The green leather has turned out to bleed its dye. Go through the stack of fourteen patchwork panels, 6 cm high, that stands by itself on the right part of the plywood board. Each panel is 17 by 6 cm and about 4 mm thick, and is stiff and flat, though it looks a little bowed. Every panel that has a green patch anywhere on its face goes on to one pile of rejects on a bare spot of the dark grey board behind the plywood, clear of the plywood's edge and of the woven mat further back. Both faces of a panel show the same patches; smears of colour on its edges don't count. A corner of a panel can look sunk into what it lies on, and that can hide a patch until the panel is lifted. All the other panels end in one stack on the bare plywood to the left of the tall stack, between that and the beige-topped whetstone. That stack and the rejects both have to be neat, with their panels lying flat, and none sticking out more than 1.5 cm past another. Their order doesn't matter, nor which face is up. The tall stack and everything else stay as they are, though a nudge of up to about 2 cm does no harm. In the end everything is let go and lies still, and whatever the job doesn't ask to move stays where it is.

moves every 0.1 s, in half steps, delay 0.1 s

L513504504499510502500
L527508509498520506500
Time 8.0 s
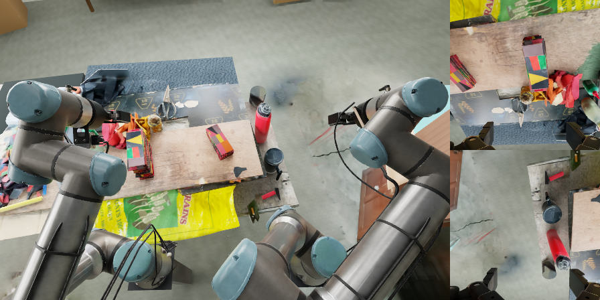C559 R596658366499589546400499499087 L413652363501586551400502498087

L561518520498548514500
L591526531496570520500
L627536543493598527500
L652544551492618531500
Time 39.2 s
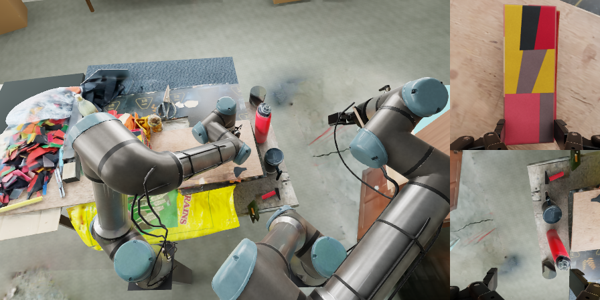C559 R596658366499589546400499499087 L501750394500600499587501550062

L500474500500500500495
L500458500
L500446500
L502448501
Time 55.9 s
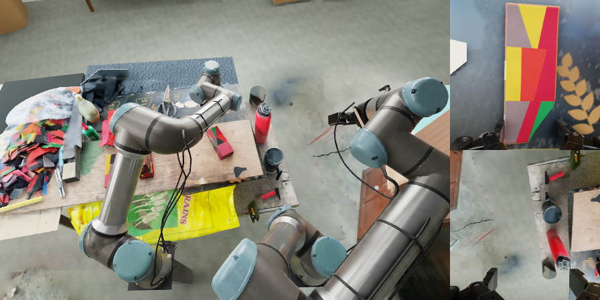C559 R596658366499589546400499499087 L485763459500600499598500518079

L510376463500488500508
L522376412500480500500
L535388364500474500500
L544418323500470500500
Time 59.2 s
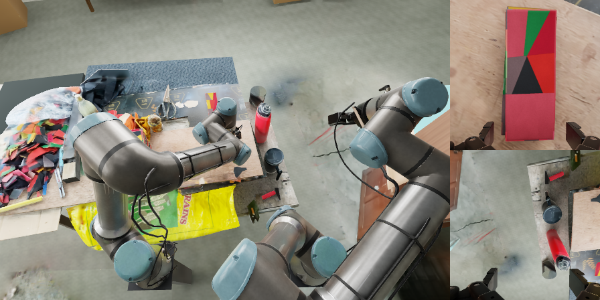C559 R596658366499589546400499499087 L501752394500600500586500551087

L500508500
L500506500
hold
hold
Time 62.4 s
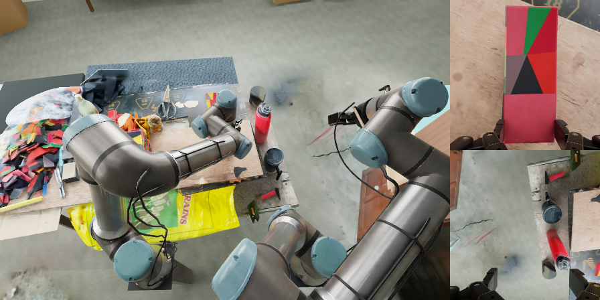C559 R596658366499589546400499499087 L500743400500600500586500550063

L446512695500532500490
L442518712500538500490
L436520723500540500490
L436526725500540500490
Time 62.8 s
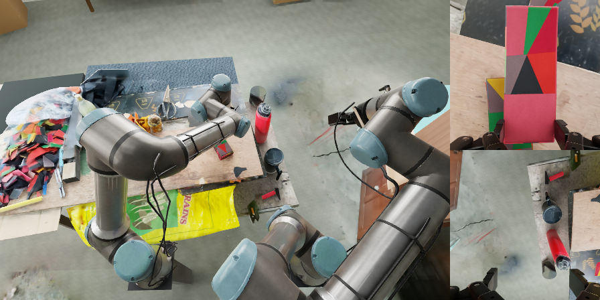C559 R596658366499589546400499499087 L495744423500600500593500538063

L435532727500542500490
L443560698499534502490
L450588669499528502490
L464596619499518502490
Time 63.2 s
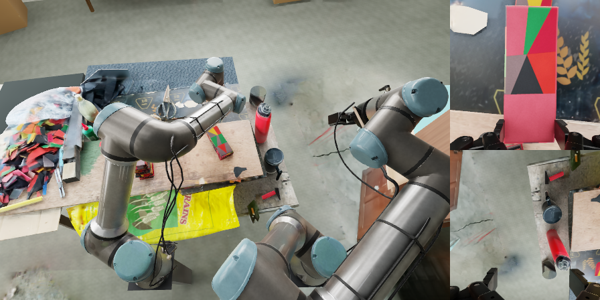C559 R596658366499589546400499499087 L488748449500600500597500523063

L473596577499512502490
L484580543500506500490
L490562524
L494542511
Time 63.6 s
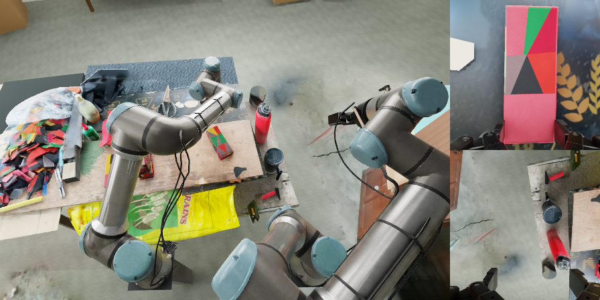C559 R596658366499589546400499499087 L485759458500600500598500518063

L496528505
L497516501
L498512499
L498510499
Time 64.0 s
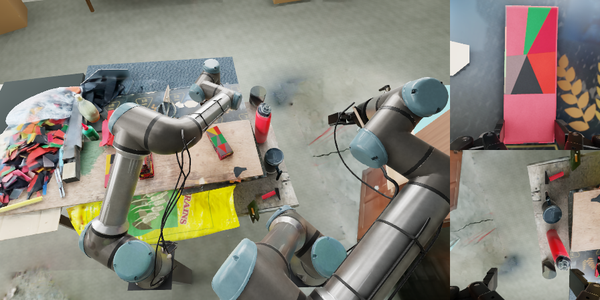C559 R596658366499589546400499499087 L485761459500600500598500518063

L498508499
L498506499
hold
hold
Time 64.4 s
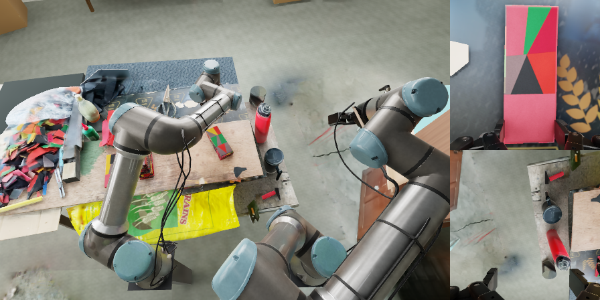C559 R596658366499589546400499499087 L485762459500600500598500518063

hold
hold
hold
L500496500500500500524
L500494500500500500524
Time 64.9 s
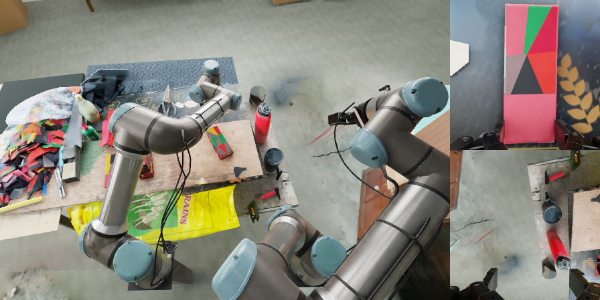C559 R596658366499589546400499499087 L485762459500600500598500518063

L501478498500500500524
L503462499500500500524
L507420477500494500523
L514384456500488500507
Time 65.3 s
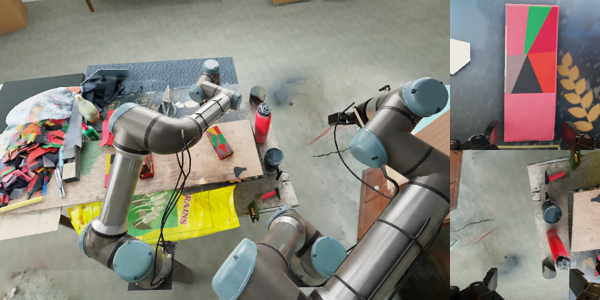C559 R596658366499589546400499499087 L484760458500600499598500518087

L528386406500480500500
L539402359500474500500
L549428321500468500500
L555452297503466499500
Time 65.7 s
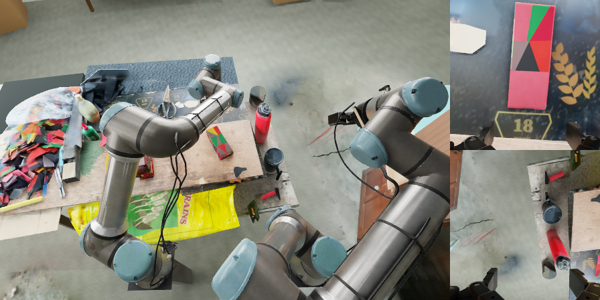C559 R596658366499589546400499499087 L487748447499600499596501527087

L557466285503464499500
L557476277503464499500
L555484278500466500500
L554490280500468500500
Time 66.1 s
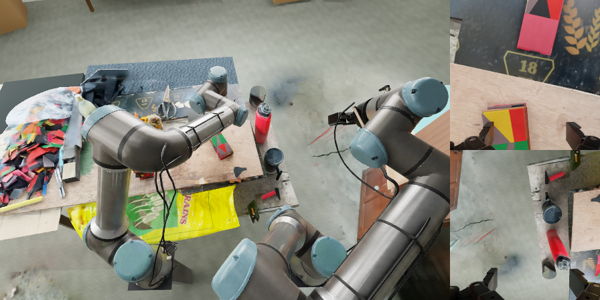C559 R596658366499589546400499499087 L494744421500600499591501541087

L546506313500476500500
L540520345500484500500
L529530392503492499500
L519534428
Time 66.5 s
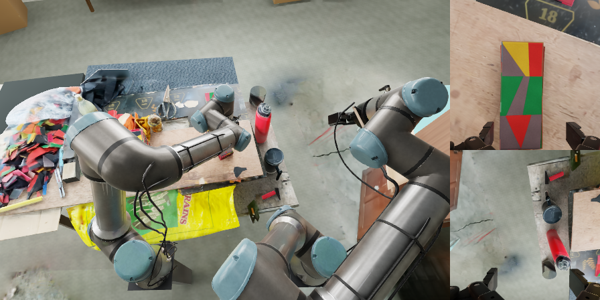C559 R596658366499589546400499499087 L499745399499600499587501549087

L512530458
L507526477
L506516489
L504510495
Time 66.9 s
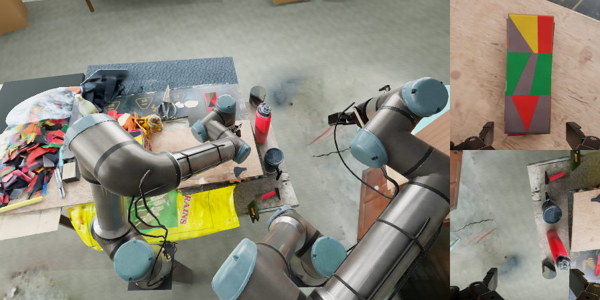C559 R596658366499589546400499499087 L501749394500600500587500550087

L503506497
L503504499
hold
hold
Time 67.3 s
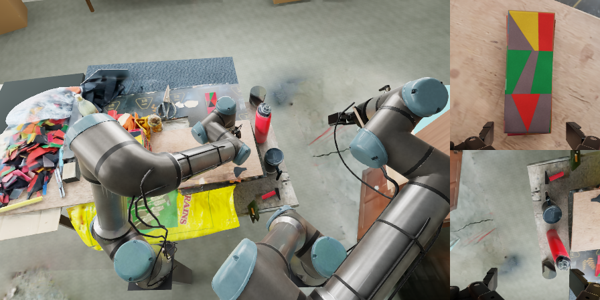C559 R596658366499589546400499499087 L501749394500600500587500550087

hold
L497510501
L496522501500504500500
L493526502
L493526502
L493520502
L493514502
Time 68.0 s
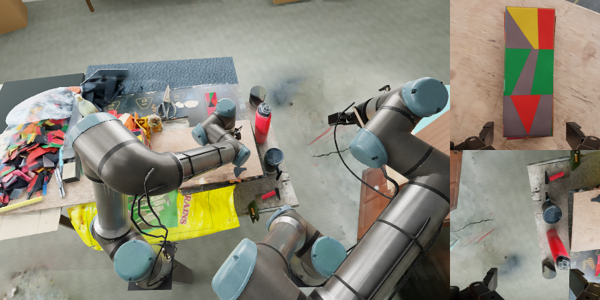C559 R596658366499589546400499499087 L501752394500600500588500548087

L495508503
L496504501
L497502501
hold
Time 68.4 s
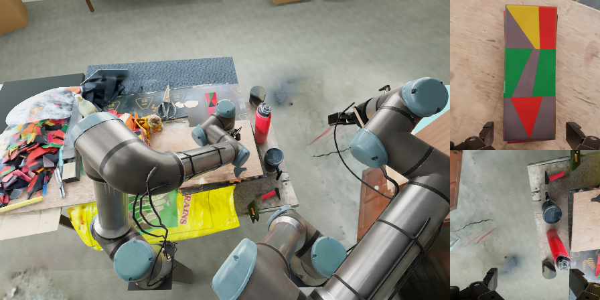C559 R596658366499589546400499499087 L500753394500600500588500548087

hold
L497500501500502500469
L497500501500502500469
L499500502500502500469
hold
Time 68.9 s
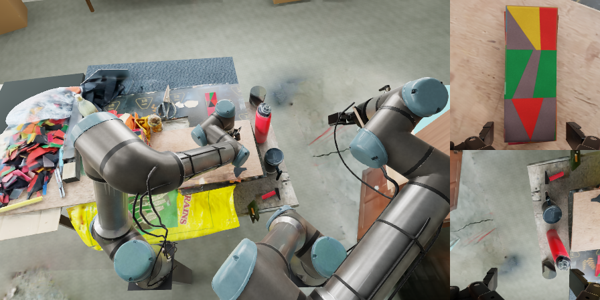C559 R596658366499589546400499499087 L500754394500600500588500548077

L500500500500500500479
L503500499500500500495
L498484493
L497470491
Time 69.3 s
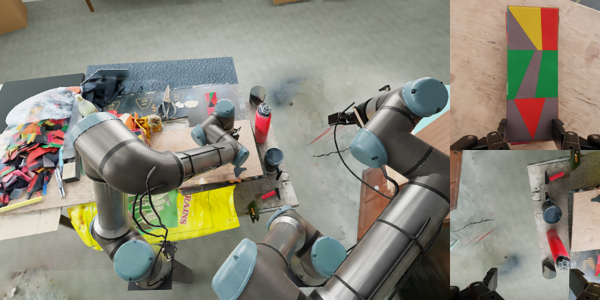C559 R596658366499589546400499499087 L500753394500600500588500547056

L496456492
L498446493
L499452496
L503458499
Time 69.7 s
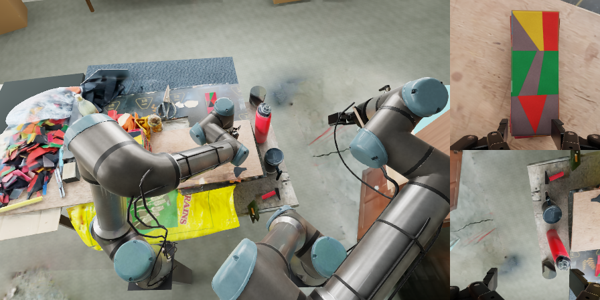C559 R596658366499589546400499499087 L499749393500600500588500547056

L503472499
L504482499
L504488499
L504492499
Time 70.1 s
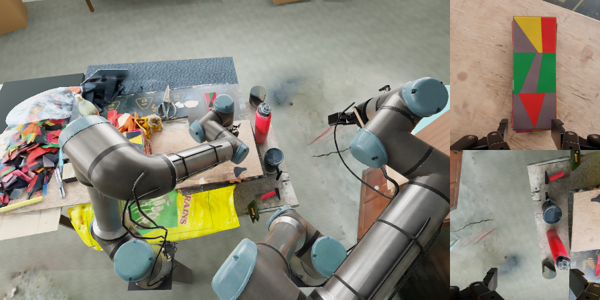C559 R596658366499589546400499499087 L499746393500600500588500547056

L504494501
L504494501
L502496501
L502496501
hold
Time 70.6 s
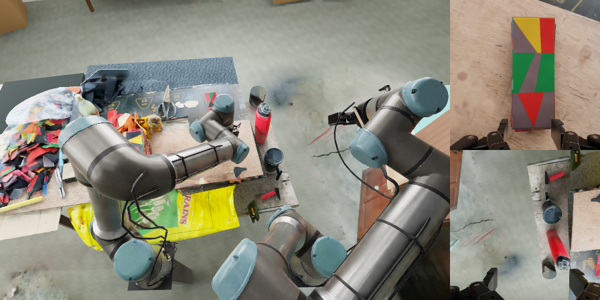C559 R596658366499589546400499499087 L499745393500600500588500548056

hold
hold
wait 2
L503518503500498500531
L506532506500498500531
